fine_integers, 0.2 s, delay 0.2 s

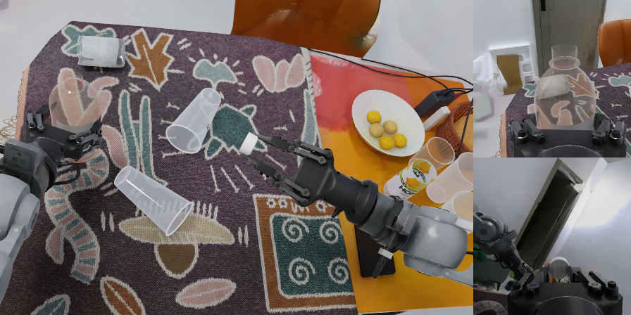R 453 -26 301, 50 86 1, 75 -44 49, 31. L 621 221 114, 85 -31 -42, -35 -94 0, 81. Camera 146 192 865, 43 -29 -85, -13 -96 26
45301,-2633,30069,-14153,-13908,-19237,3111,62135,22104,11436,24635,-4396,15666,8145

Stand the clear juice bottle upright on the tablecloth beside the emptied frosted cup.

45143,-3082,30126,-14011,-15393,-19488,0,61809,21830,12975,24614,-4437,15670,4051
